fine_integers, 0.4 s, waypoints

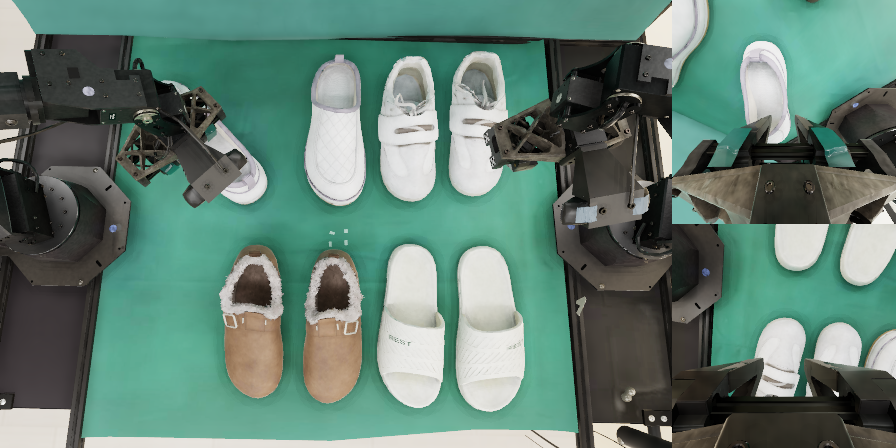R 61 -243 206, 1 1 -100, -18 98 1, 37. L 102 241 119, 6 9 -99, -72 70 2, 37. Camera -149 10 767, 21 0 -98, 1 -100 0
6139,-24331,20636,-2889,31185,150,3679,10206,24138,11853,-11809,28097,942,3720

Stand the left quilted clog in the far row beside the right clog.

6130,-24329,20636,-2895,31184,150,3738,10555,24555,6394,-11809,28097,942,3778
